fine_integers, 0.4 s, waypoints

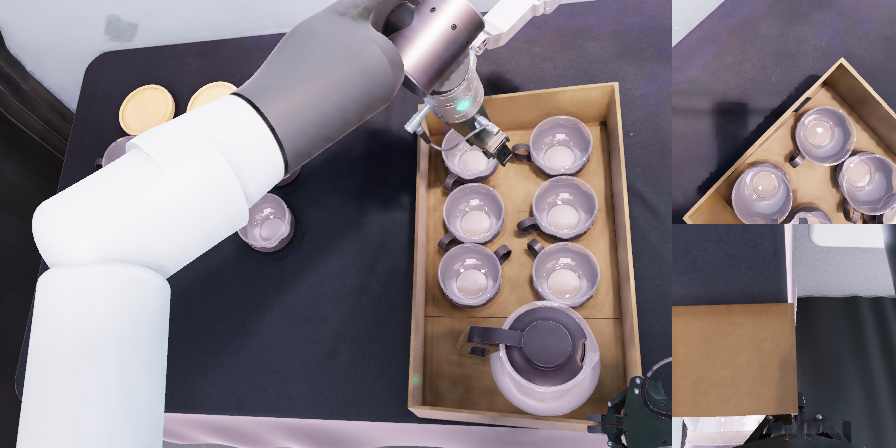R 247 -72 83, -1 71 -71, -100 -2 0, 3. L 556 66 120, 14 -12 -98, -62 -78 0, 20. Camera 160 -1 875, 34 28 -90, 13 -96 -25
24693,-7240,8285,-17745,17498,7383,277,55552,6604,12029,28937,-10129,2671,1961

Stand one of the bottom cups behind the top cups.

24686,-7240,8284,-17720,17507,7395,0,55597,5955,11367,28993,-10175,2565,1992
